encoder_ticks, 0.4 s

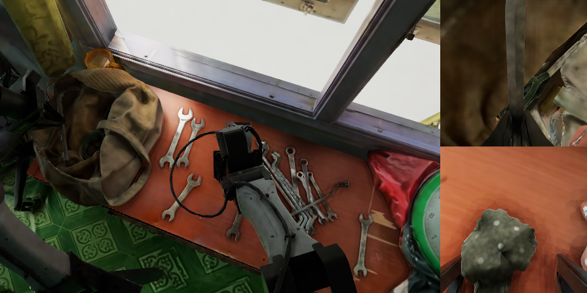R joints 36 117 70 -14 8 12, 391 24 18, 47 17 -87, 36 -93 2, 67. L joints 46 119 98 -77 25 6, 308 443 108, 23 -38 -89, 61 -66 44, 9. Camera 147 -20 767, 33 12 -94, 34 -94 0
2460,3375,2842,1885,2142,2190,67,2574,3397,3161,1175,2338,2116,9

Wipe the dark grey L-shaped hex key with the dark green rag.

2441,3229,2863,1765,2133,2172,68,2569,3456,3186,1173,2319,2118,0
